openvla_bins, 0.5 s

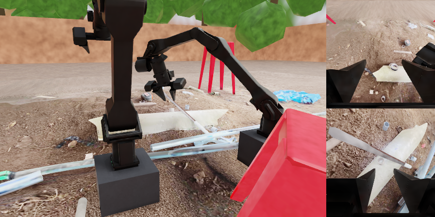R 27 -45 966, 29 81 50, 88 -2 -47, 43. L -230 -216 783, -29 44 85, 93 -9 36, 86. Camera 372, 0 -97 -26

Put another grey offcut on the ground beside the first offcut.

125 135 133 128 130 127 128 128 128 128 128 128 128 255
